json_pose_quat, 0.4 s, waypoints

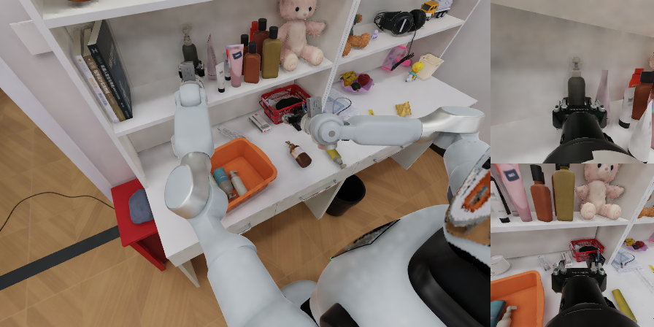R 611 -318 268, 81 -30 -50, -33 -94 4, 65. L 945 -56 420, 91 -40 -9, -40 -91 0, 53. Camera 86 246 895, 51 -33 -79, -55 -84 0
{"right": {"position": [0.611, -0.318, 0.268], "rotation": [0.102, 0.855, -0.134, 0.490], "gripper": 0.065}, "left": {"position": [0.945, -0.056, 0.420], "rotation": [0.139, 0.723, -0.153, 0.660], "gripper": 0.053}}

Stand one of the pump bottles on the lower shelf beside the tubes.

{"right": {"gripper": 0.066}, "left": {"gripper": 0.069}}
